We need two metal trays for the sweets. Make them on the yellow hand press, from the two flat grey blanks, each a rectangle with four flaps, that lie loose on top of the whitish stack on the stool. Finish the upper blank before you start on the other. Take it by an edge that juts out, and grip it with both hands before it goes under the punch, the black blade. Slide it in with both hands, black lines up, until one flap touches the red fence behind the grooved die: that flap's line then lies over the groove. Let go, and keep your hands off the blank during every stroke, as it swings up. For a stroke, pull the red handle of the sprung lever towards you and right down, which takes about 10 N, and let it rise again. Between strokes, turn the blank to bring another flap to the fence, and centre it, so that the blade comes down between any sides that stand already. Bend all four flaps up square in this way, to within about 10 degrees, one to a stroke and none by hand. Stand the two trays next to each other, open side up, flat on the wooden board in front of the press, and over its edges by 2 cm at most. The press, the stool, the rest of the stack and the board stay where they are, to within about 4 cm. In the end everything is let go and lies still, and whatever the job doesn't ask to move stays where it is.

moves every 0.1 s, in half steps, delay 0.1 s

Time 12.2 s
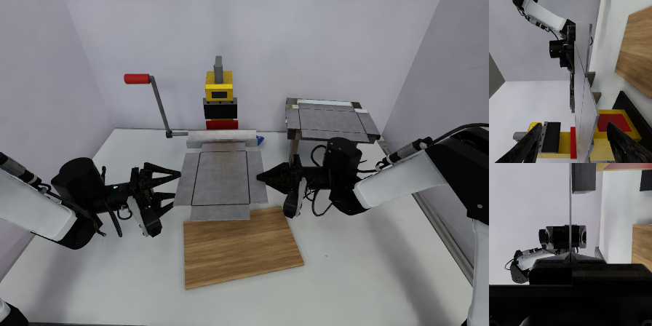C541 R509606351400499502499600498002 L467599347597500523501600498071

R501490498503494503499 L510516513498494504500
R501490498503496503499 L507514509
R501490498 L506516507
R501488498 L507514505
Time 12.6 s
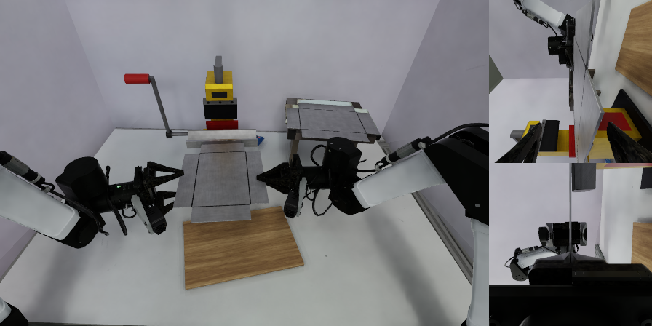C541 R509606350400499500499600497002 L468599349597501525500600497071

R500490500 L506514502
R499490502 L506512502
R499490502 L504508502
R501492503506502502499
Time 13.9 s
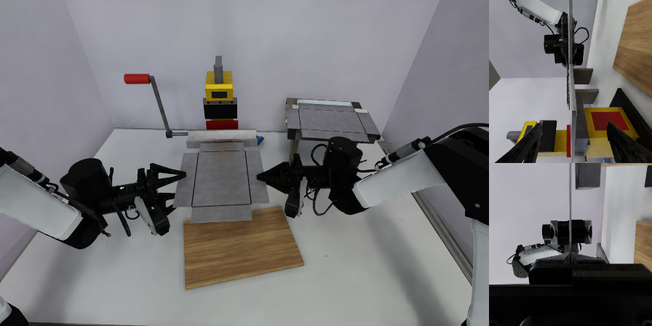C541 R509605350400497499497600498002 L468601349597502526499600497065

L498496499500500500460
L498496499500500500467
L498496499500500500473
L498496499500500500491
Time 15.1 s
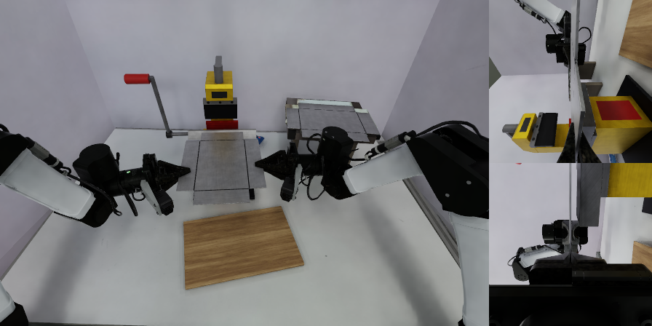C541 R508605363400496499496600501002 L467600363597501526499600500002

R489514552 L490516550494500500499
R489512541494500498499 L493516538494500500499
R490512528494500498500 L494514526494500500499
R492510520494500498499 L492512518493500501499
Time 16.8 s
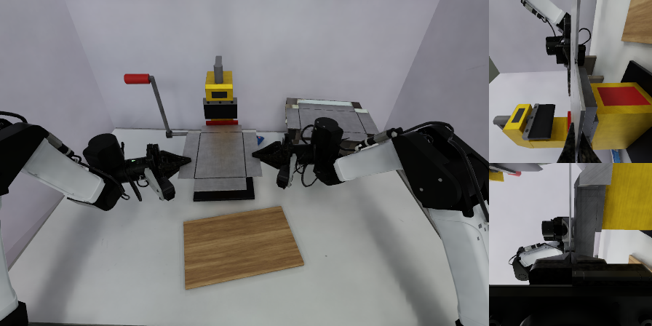C541 R507606373400497496497600502002 L466601373597501525499600500002

R498508510494506500500 L499508502493498501499
R498508510494506500500 L499508502494498500499
R498506510494506500500 L499506502
R498506510494506500500 L499506502
R498506510494506500500 L499506502
R498506510494506500500 L499506502
R498506510494506500500 L499506502
R498506510494506500500 L499506502
R498506510494506500499 L499506502
R498508510494506500500 L499506502
R498508510494506500500 L499506502
R498506510494506500540 L499504502496498500540
R498504510494506500540 L499502502496498500540
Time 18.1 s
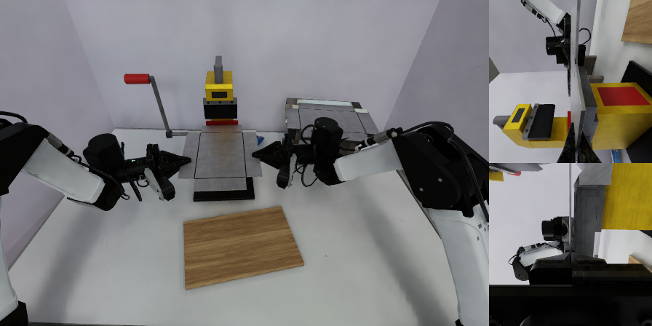C541 R507606373400497496497600502006 L466602373597501525499600498006

R500504506493504497540 L500494500502500501540
R500518494489500495540 L502464494518502499540
R511522483487496495540 L489456495525504497537
R520522478487496495526 L477450497529506497521
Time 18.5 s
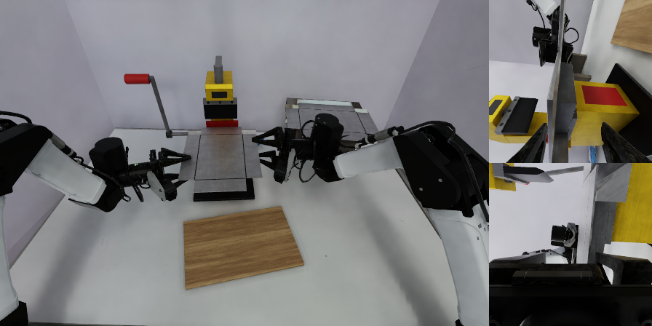C541 R506603376400495501495600505059 L465609374596507528498599484059

R541520469487496495506 L448448505532506496500
R560516460487496495500 L427448509532508496500
R578506437487502495500 L416430510529510497500
R583484420493508497500 L415416512527512498500
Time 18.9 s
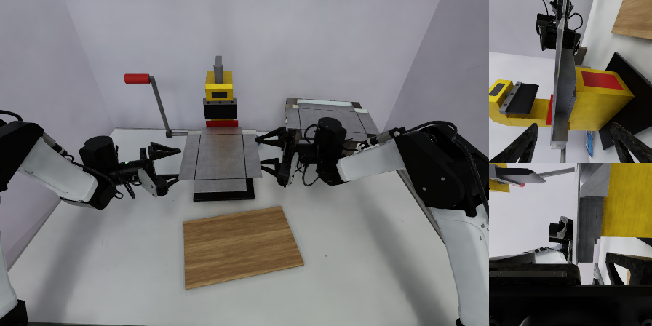C541 R510606375400497504497600501085 L456609378594507533499598482080

R564468382498524499500 L426378517522510500500
R543460360502538501500 L434344518516508502500
R512468351502554501500 L441310517511504505500
R481474352504564502500 L444294514507502505500
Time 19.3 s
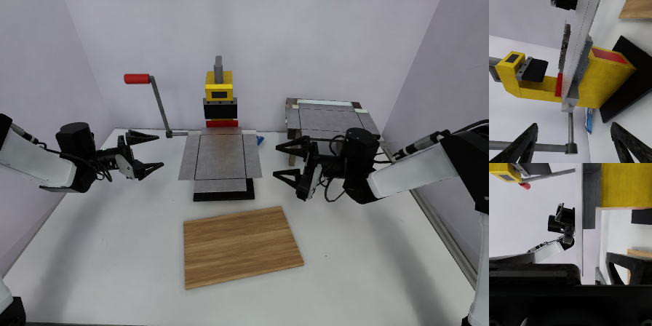C541 R520603363401498515498600499085 L443604385593508537501597476080

R453486374502574501500 L444306514495498507500
R443502398499584502500 L444328514482494506500
R434518436496594498500 L445362523472490506500
R434532462494600498500 L445384529465488505500
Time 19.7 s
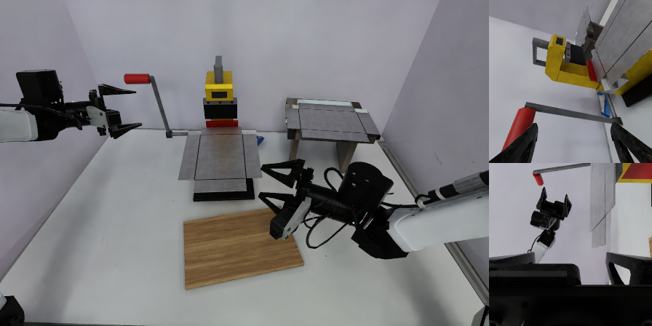C541 R506595335410494543496600504085 L430574395589513544502594467080

R433542490493606495500 L468422535470488505500
R424544510495608496500 L489466543472492504500
R425548523496608494500 L526508537483498504500
R430554527495606491500 L552512532
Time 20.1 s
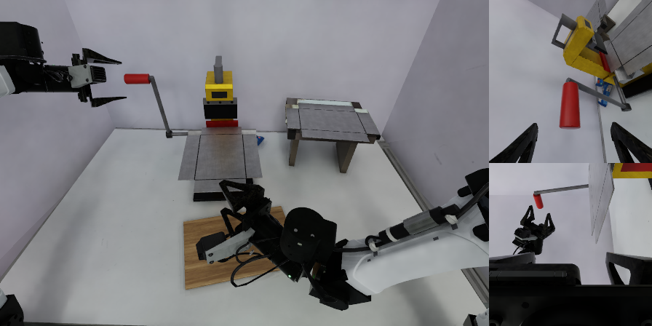C541 R484597328435493575495600505085 L423564403584524549506586449080

R439564533493598486500 L563492520512508503500
R441572532492592484500 L564462512524510504500
R461574525490572476500 L543442507532510502500
R475570518491556475500 L529440503533510503500
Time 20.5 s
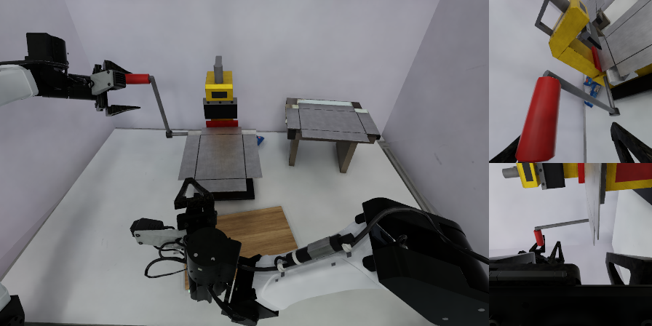C541 R468598333471492595490599505085 L428573407583530547507578438080

R498562506493534471500 L521438502536510502500
R505548498494516474500 L519438501536512502500
R505544493495504474500 L520436499538512503500
R499540491497498477500 L520436499538514503500
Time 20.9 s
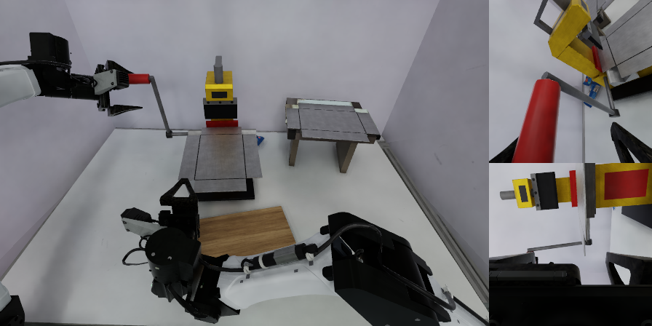C541 R465602337497495600493600504085 L429573408582531548507577437080

R495536491498494480500 L520440499536512502500
R493534491498492480500 L516444498532512500500
R493534491497492481500 L512456496526510500500
R495532491498494484500 L507464494520508499500
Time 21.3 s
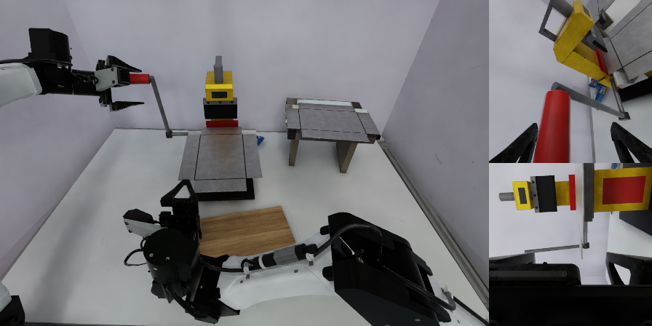C541 R466604337498496600496600504085 L431569408584528547505583444080

R496526494498494488500 L502472494513504501500
R496514498500496494500 L500480494506502500500
R497508501 L498484495
R499504502 L498490495
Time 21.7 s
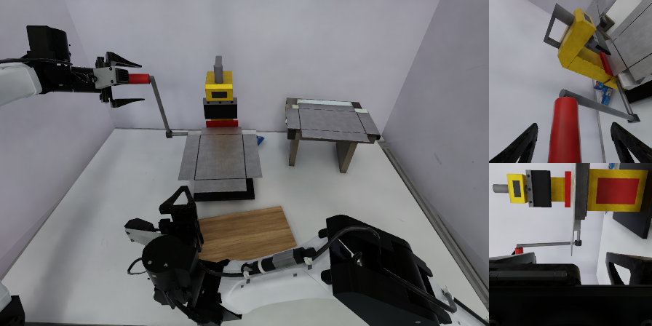C541 R465607335495497600503600503085 L432566408585524546503586449080

L497494497
R501496503
R501494503500502506500 L497506501
R501494503 L497508501
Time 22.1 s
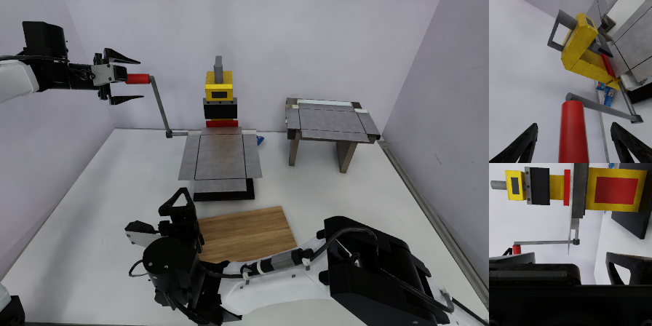C541 R465608335494497600505600503085 L432564408585524547503587451080

R501494503 L497508501
R501494503 L497508501
R501494503 L497508501
R501496503 L497506501
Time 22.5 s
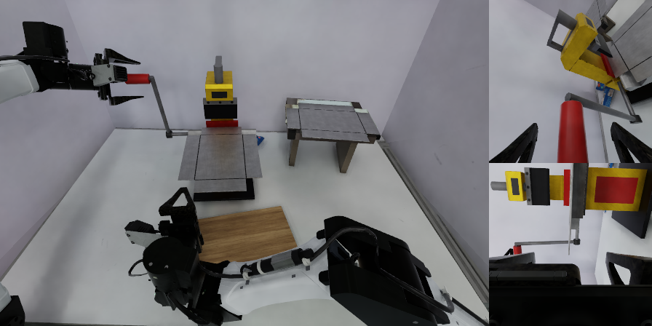C541 R465608335494497600503600503085 L432564407585524547503587450080

R501496503 L497506503
R501494503 L497504503
R499492502 L498504504
R500492500 L498504504
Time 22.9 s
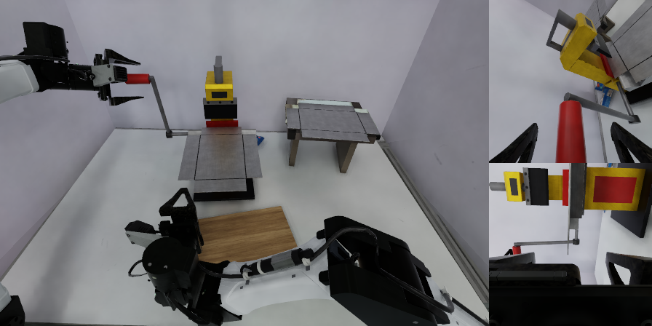C541 R465608335494498600503600503085 L432564407585524546503586450080

R500492500 L498504504
R500494500 L498504504
R502494501 L498502504
R502494501 L498502504500498500460
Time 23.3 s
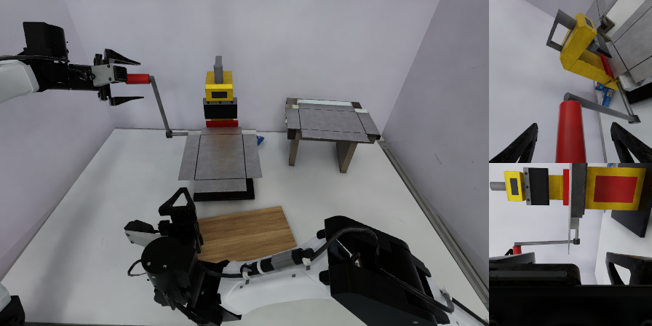C541 R465608335494498600503600503085 L432564407585524546503586450080

R500496500 L498502504500498500460
R500496500 L499504502500498500460
R501496498 L499504502500498500460
L499504502500498500464
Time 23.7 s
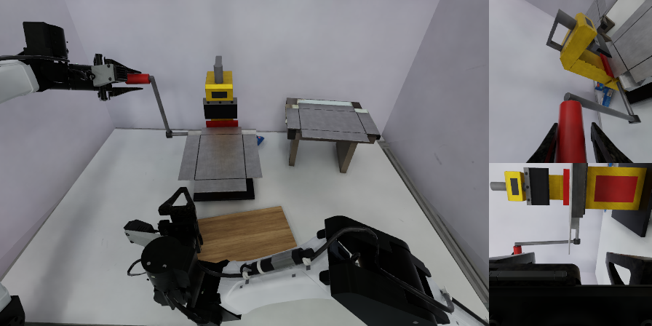C541 R465608335494498600503600503085 L432564407585524546503586450036

L498508499498498499476
L498508499498498499476
L498508499498498499476
L500512478
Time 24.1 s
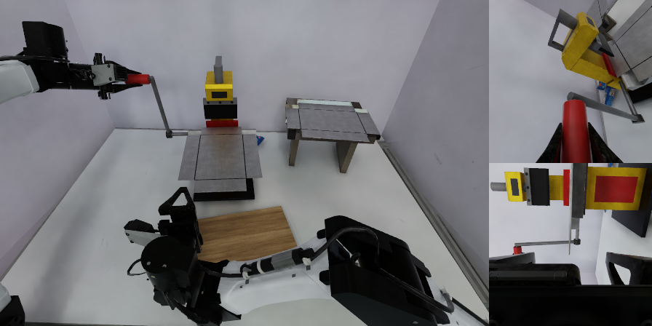C541 R465608335495498600503600503085 L432563408585523547503588452025

L501518457494500500490
L504532424492500499490
L505542405492500499490
L505550400
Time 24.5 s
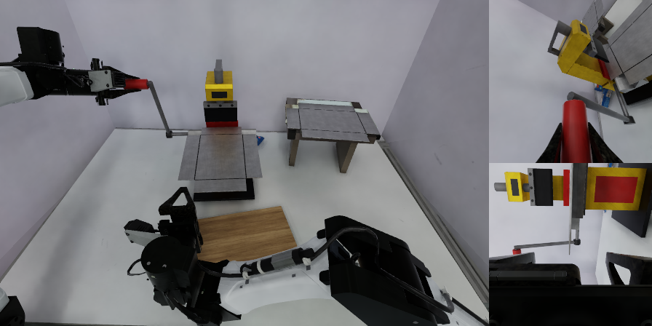C541 R465608335495498600503600503085 L433565401585523547503588452025

L506554407
L503556419
L504560422
L504570424
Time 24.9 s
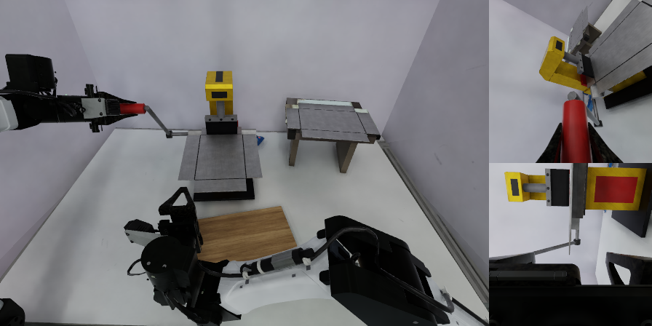C541 R465608335495498600503600503085 L434574386585524547503587451025

L504588413
L506618401488504497490
L506634403486506496490
L505646415486506496490
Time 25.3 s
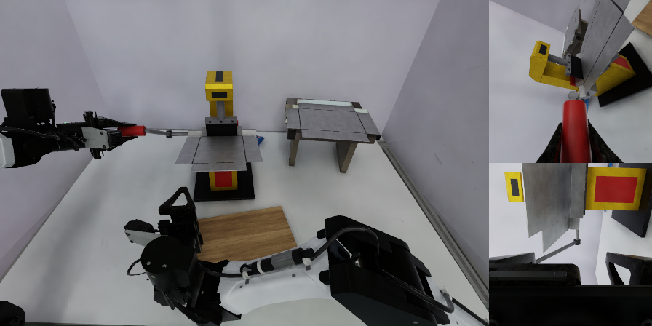C541 R465608335495498600503600503085 L434582377583522551503590457026

L505656424484508496490
L503662441483508495490
L504672450476508495490
L502674460472508495490
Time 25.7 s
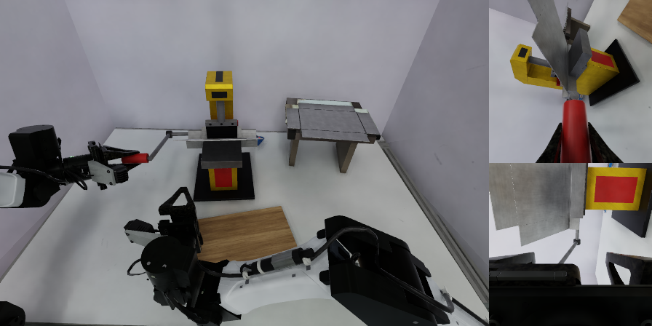C541 R465608335495498600503600503085 L435599369583518553502593464026

L501666472469508496490
L500628478471504497490
L500620478463500500490
L498612478456494501490
